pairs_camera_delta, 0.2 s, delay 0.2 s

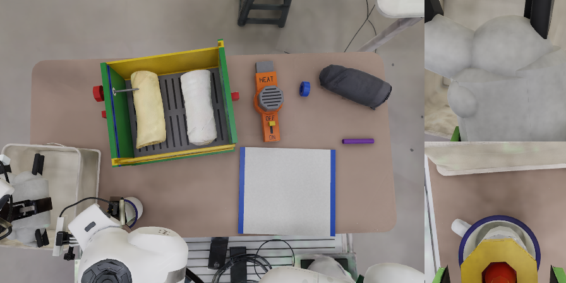R -266 212 685, -35 2 94, 7 -100 5, 80. L -421 153 590, -10 11 99, 98 -19 11, 78. Camera 845, -1 -6 -100

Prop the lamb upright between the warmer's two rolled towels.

R: position x=+7 y=-1 z=-56 rotation rx=-0.7 ry=+0.2 rz=+1.5 grip=+1 | L: position x=+22 y=-4 z=-10 rotation rx=-5.6 ry=-1.6 rz=-7.2 grip=-40
